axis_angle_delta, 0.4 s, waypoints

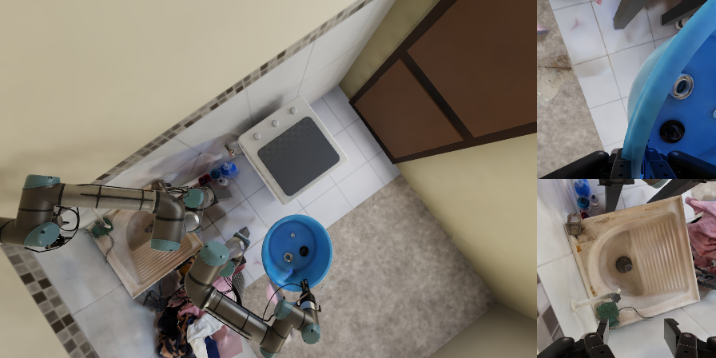R 420 -288 586, 19 13 -97, 8 99 15, 62. L -396 457 340, -21 -18 -96, -10 -97 21, 9. Camera -420 -67 1495, -3 -5 -100, -90 43 1

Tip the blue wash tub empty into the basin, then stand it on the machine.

right position: 0.0 0.0 0.0; rotation: 0.03 -0.60 -0.80 0.6; gripper: 6.2
left position: 15.9 12.3 2.0; rotation: 0.12 -0.02 -0.99 17.1; gripper: 0.0
